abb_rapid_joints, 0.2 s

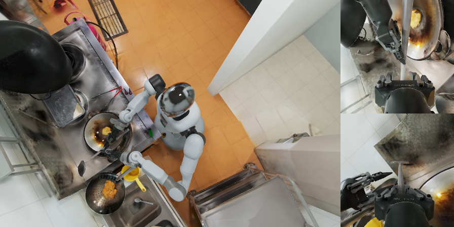R joints -73 70 17 115 56 -20 14, 560 -125 381, 92 32 -20, 15 -80 -58, 17. L joints 8 -51 52 -106 49 16 28, 577 -97 407, 67 -64 -39, 4 55 -84, 50. Camera 146 160 1754, -11 -16 -98, -82 57 0
T_ROB_R: MoveAbsJ [-73.1,70.2,16.9,114.6,56.1,-20.4,14.3], vmax, fine, tool0;
T_ROB_R: g_MoveTo 17.5;
T_ROB_L: MoveAbsJ [8.3,-51.4,52.2,-105.5,48.9,16.2,27.6], vmax, fine, tool0;
T_ROB_L: g_MoveTo 49.9;

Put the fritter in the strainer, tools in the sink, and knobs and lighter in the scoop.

T_ROB_R: g_MoveTo 0.0;
T_ROB_L: MoveAbsJ [8.4,-53.4,53.0,-102.4,50.5,15.3,25.6], vmax, fine, tool0;
T_ROB_L: g_MoveTo 50.3;
